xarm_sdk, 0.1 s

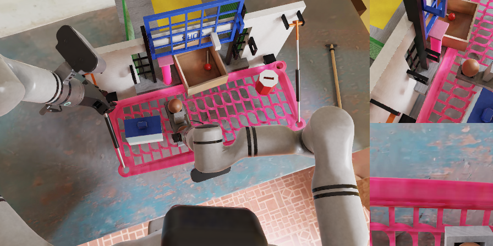R 342 35 150, 32 15 -93, -35 93 3, 46. L 365 225 347, 27 -23 -94, -74 -67 -5, 32. Camera 117 27 992, 29 1 -96, 3 -100 0
right.set_servo_cartesian([341.9, 35.2, 150.2, 178.2, 20.8, -159.9])
right.set_gripper_position(605)
left.set_servo_cartesian([365.2, 224.6, 347.0, -177.0, -20.3, -48.9])
left.set_gripper_position(421)

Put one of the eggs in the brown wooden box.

right.set_servo_cartesian([339.9, 36.0, 150.2, 178.1, 20.7, -159.9])
right.set_gripper_position(443)
left.set_servo_cartesian([365.2, 224.6, 347.1, -177.0, -20.3, -48.9])
left.set_gripper_position(428)
